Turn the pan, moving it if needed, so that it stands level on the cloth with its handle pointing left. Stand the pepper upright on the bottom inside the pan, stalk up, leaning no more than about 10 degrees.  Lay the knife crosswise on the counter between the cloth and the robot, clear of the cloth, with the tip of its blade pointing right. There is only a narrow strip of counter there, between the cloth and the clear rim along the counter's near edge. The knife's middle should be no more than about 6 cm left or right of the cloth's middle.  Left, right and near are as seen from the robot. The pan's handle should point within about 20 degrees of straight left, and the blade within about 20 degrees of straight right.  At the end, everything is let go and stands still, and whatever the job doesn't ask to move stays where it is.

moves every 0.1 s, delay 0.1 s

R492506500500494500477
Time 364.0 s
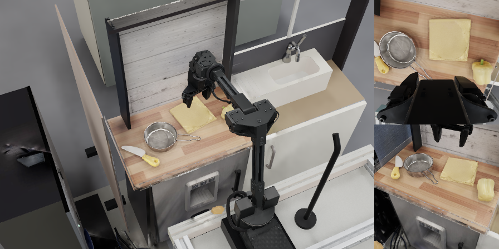C554 R505767461492600498418492444052

R484512502500490500477
R474522501498479500487
R465528501498469500500
R461529502498466500500
R460530501498464500500
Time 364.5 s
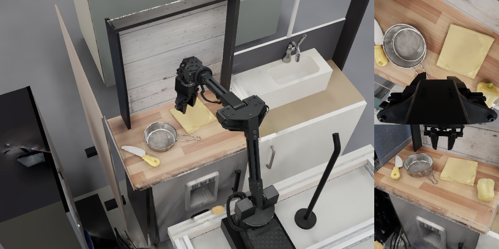C554 R494777461495600492449490415029

R465529501498469500500
R469528500498475499500
R479524501498484500500
R488521501499491500500
R495512502500497500500
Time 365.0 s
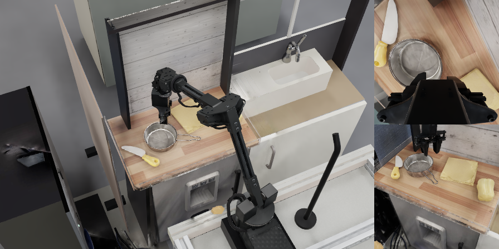C554 R482790460500599486487486402029

R497503504
R497500504
R498500504
R498500504
R498500503
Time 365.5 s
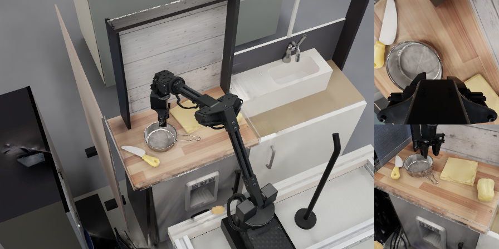C554 R482790460500599486488486402029

R499500502
hold
hold
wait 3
R499502501
R498505501
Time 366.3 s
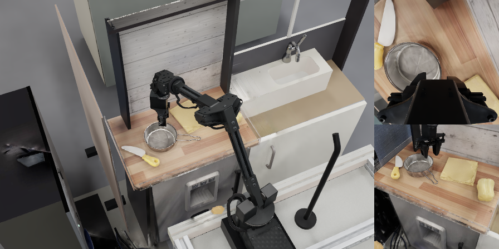C554 R482791461500599487488487402029

R498510499
R498514498
R499514497
R500512497
R500509497
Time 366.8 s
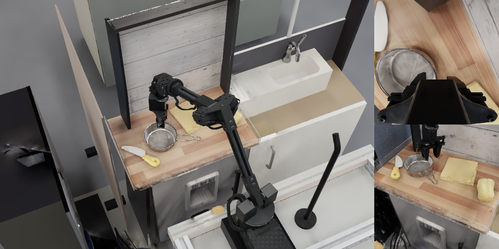C554 R480795462498599489488489401029

R500506497
R501504496
R501503497
R501502497
R501503497
R501503497
R501502497
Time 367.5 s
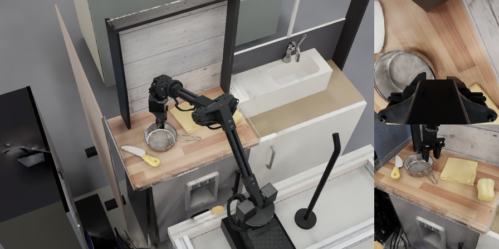C554 R480796462499599489488489401029

R500501498
hold
hold
hold
R501500500500500500472
R500500500500500500472
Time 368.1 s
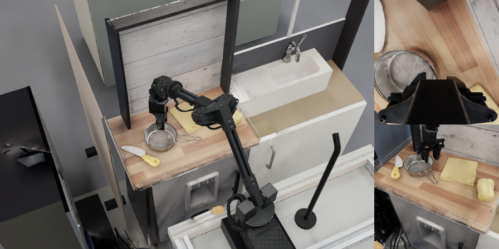C554 R480797462499599489488489401015

R500500500500500500486
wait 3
R500489500
R501479500500501500496
R506479502500511500496
R511481504501520501496
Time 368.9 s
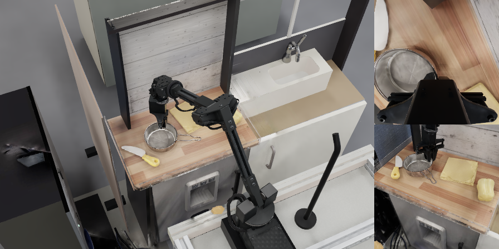C554 R481795461500599487485488402005

R519487507501525501496
R524492508501529501496
R527494509501531501496
R526494508501531501496
R524494506501531501496
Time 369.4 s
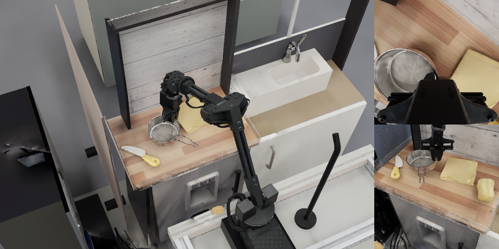C554 R489792462496599490443489419005

R522494504501531501496
R520495502501531501496
R519495501501531501496
R517495500501531501496
R515494500501530501496
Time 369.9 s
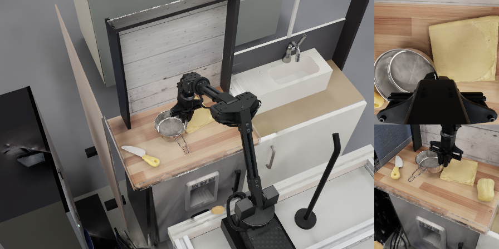C554 R498791463492599494408490462005

R514494500501530501496
R513495499501531501496
R512495499502531501496
R510495499502530500496
R508495499501529500496
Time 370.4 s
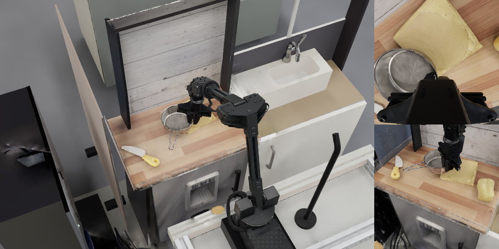C554 R503791461490599500402490518005

R508496500501529501496
R507496501502529500496
R507495502502530500496
R505496503502529500496
R505497504501528500496
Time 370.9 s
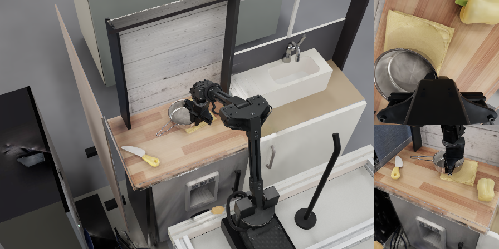C554 R506791460493600506431491572005

R504498506501524500496
R503498507502521500496
R502501506501515500496
R502504505501509500496
R502502504501505500496
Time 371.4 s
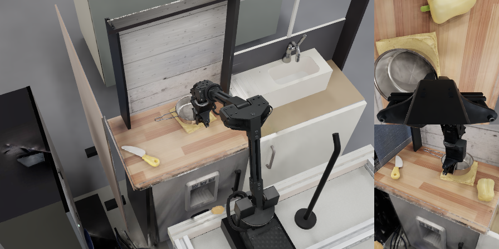C554 R508791462496600508457491590005

R502501502
R501499502
R501498502
R501498502
R502499502
R501499502
R500499502
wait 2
R501503500
R501506500
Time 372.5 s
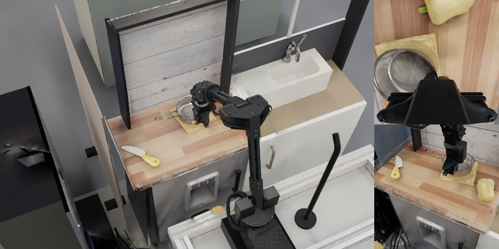C554 R508792462496600509459490591005

R501507500
R501507500
R501507500
R500507500
R500508500
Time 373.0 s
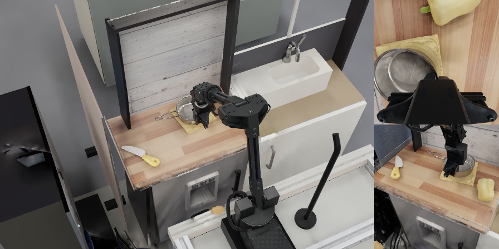C554 R507794463495599511460488591005

R501508499
R501509497
R501508497
R500500500500500500496
R500500500
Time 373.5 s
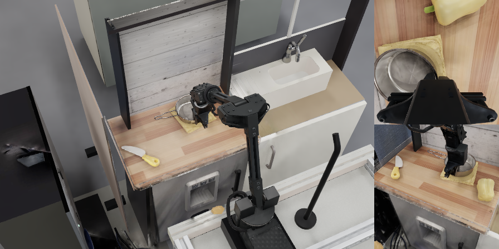C554 R507795464495599513460486590005

R500502499
R500502499
R500502499500500500540
R500502499500500500540
R500501499499500500537
R500501499499500500517
R500500500500500500506
hold
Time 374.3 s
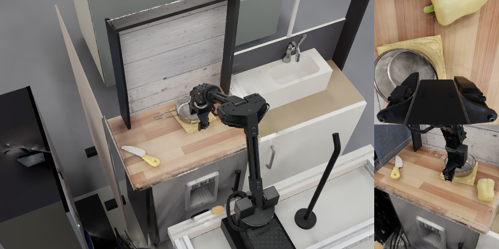C554 R507795464495599513460486591050

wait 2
R502489499
R503478498
R507478501499494500500
R510481504499487500500
R515487505495477499500
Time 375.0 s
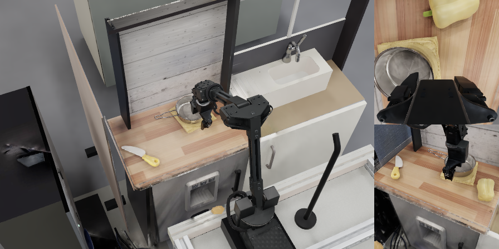C554 R510791462496600507450492586051

R515488508493470500500
R517491509492466500500
R518495509491462499500
R517497508490461499500
R517498508490461498500
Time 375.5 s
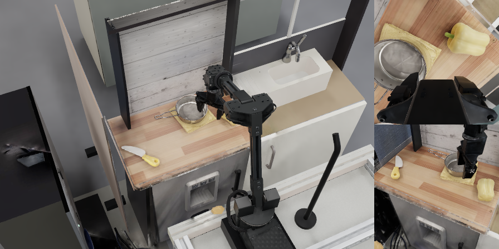C554 R517786465497600491409501541051

R517499508489460498500
R517499508489459498500
R517499509490460498500
R517499508490461498500
R516500508491465498500
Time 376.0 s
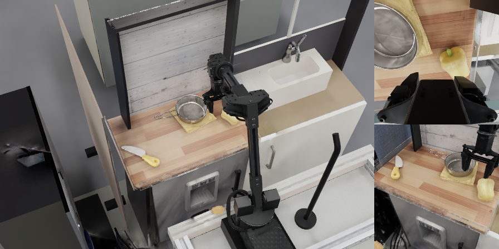C554 R526785469516595474410504457051

R515502507492470498500
R511506505495479499500
R506508503497487499500
R503505503498493499500
R501502501
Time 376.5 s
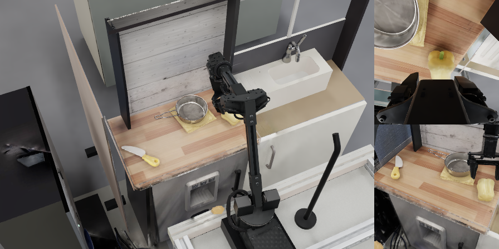C554 R530787470527592472429500430051

hold
R500499502
R500499502
R500499502
R500499502
hold
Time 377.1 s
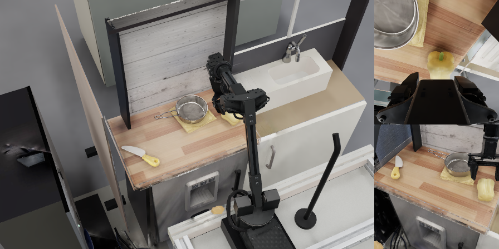C554 R531787471527592472429499429051

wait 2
R500504501
R500508502500502501500
R501514502
R502518502501503501500
R501518500
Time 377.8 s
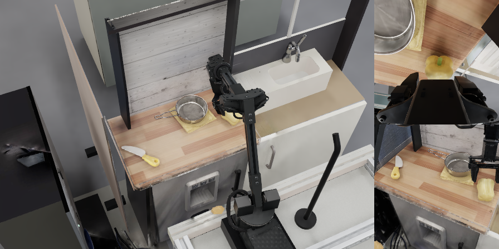C554 R531791472527592473430500429051

R501517498
R501512498
R500508498
R501506497
R501504497
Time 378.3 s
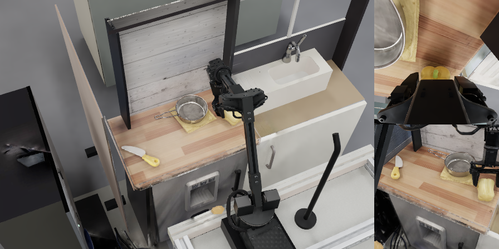C554 R531795473527593475429501429051

R501503497
R500502497
R501503497
R500502498
R500501498
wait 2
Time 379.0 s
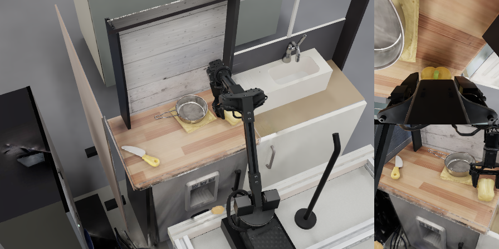C554 R531796472527593474429501430051

hold
hold
R499500500500500500460
R500500500500500500460
R500500501500500500460
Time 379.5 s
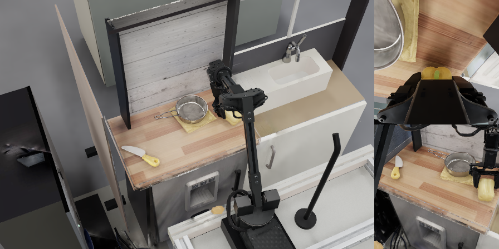C554 R531796472527593474428501430043

R500500500500500500460
R500500500499500500460
hold
R499488500
R499476500
R499462501508497511490
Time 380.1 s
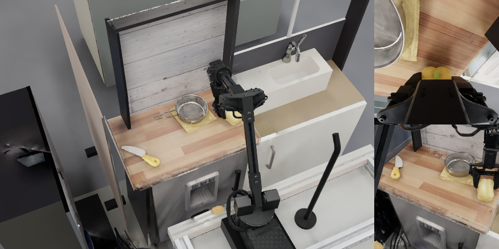C554 R531795471527591470428498431042

R496452505518494522490
R491452505522494526490
R485461503521494527490
R477475502521493527490
R471485503521493527490
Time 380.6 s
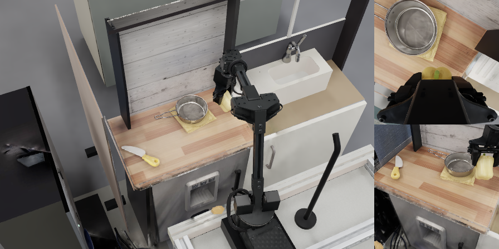C554 R524778474486599500439491421042

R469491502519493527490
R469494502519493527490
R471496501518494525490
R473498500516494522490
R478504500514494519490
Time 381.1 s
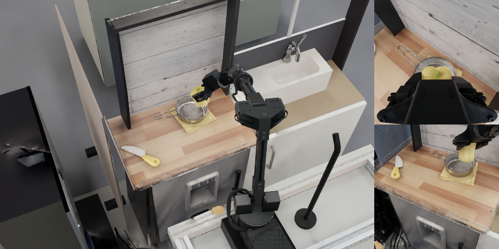C554 R506775475438574526455494411041

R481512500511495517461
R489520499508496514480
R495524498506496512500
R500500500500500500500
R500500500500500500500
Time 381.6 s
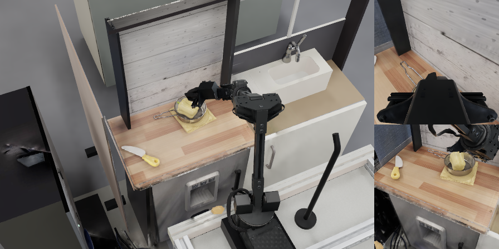C554 R500780476420550533462500407000

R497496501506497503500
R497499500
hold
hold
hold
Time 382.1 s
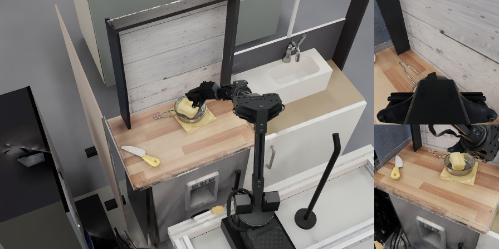C554 R500779476420549534462502407000

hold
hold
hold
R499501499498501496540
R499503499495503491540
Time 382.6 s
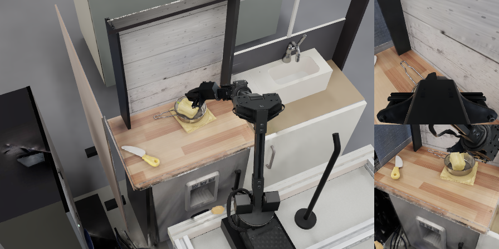C554 R500780476420550533462500407011

R499503500493504486540
R497500500493504483521
R495497501494503483508
R494496502494503483500
R495497502494503483500
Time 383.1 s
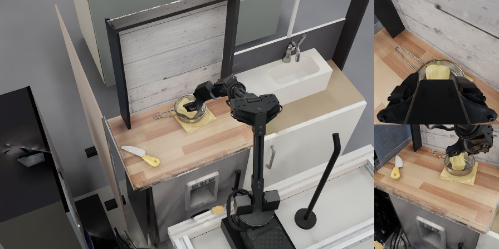C554 R501784474440575527453494412051

R494496502494502484500
R494496502493503483500
R494499501491503482500
R493501500491502482500
R493503499491502482500
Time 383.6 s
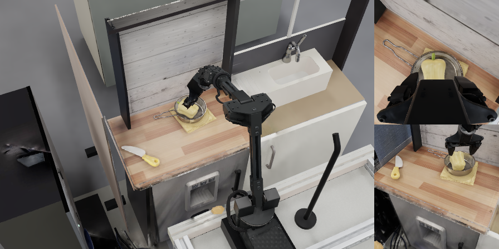C554 R502784475470594517444497417051

R493504500493502486500
R494505500495501491500
R496504500498500495500
R497502501
R497498501
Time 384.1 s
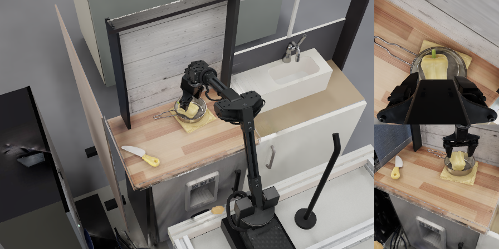C554 R501786475489599507441499420051

R498498501
R498498502
R498498502
R498498501
hold
hold
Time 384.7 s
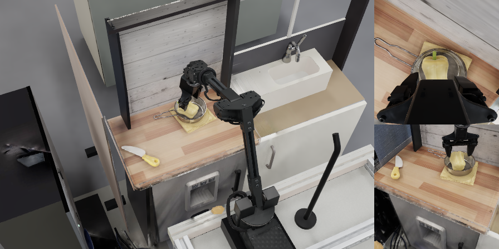C554 R500786475489599507441499419051

hold
R499502501
R499506501
R499507501500501500500
R500508501
R499508501
R500509499
R500507499
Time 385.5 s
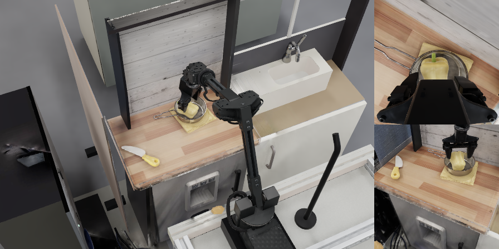C554 R500789475489599508440500420051

R500506500
R500508500
R500510500
R500510499
R500510498
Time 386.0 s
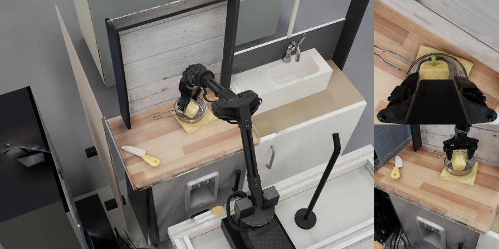C554 R500791476489599509440501420051

R501508498
R500508498
R500509498
R500508497
R501505497
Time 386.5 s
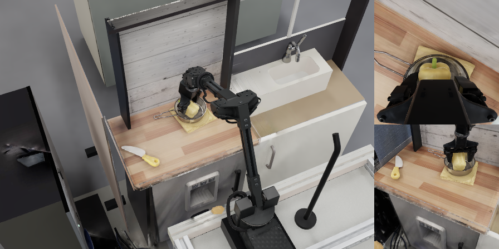C554 R500793477489599509440501420051

R501503498
R501502499
R501502499
R500503498
R500501499
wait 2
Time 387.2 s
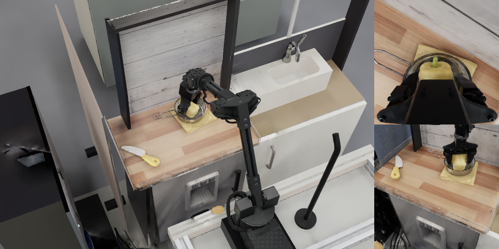C554 R500794476489599509440501420051

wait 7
R501501500500500500460
R501503499499500500460
R501502500500500500460
R501501500500500500460
R501502499500500500460
